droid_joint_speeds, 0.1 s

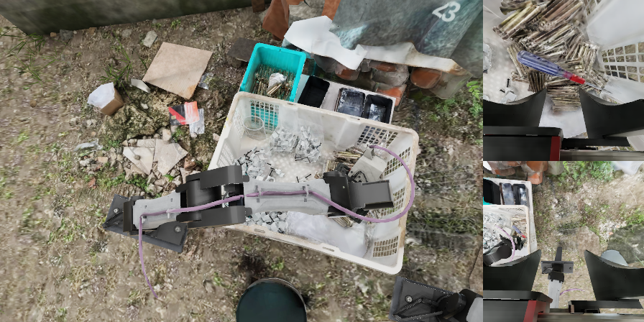R joints -11 85 111 -87 -6 -9, 276 -411 635, 49 1 -87, 0 -100 -1, 87. L joints -70 139 104 -35 -13 -48, 190 -111 283, 33 -23 -91, -36 -93 11, 66. Camera 53 6 1196, 18 19 -97, 27 -95 -13

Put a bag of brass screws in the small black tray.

[0.00, 0.00, 0.00, 0.00, 0.00, 0.00, 0.00, -0.02, -0.27, 0.09, -0.47, 0.03, 0.05, 0.71]
